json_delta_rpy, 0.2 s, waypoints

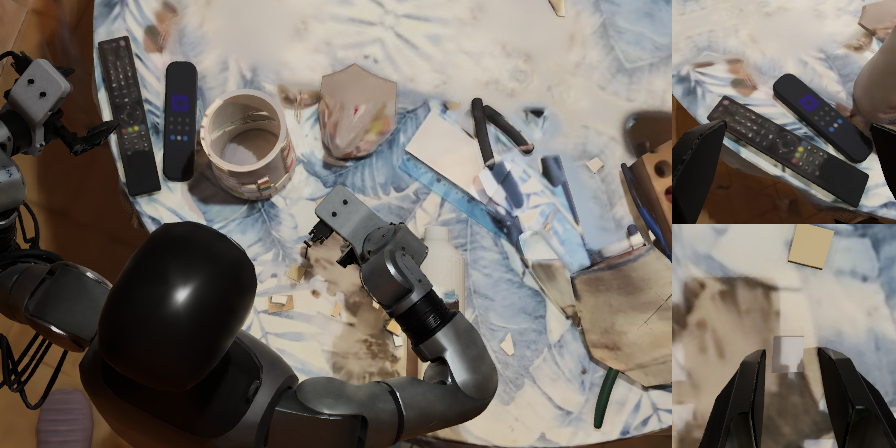R 234 -75 13, 10 35 -93, 96 -29 -1, 29. L 223 281 163, 74 -30 -60, -37 -93 1, 82. Camera 31 -146 1291, 16 8 -98, 44 -90 0

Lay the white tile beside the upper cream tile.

{"right": {"position": {"x": 0.8, "y": 0.5, "z": -0.1}, "rotation": {"roll": 0.1, "pitch": 0.4, "yaw": -0.4}, "grip": 0.33}, "left": {"position": {"x": 0.0, "y": 0.0, "z": 0.1}}}
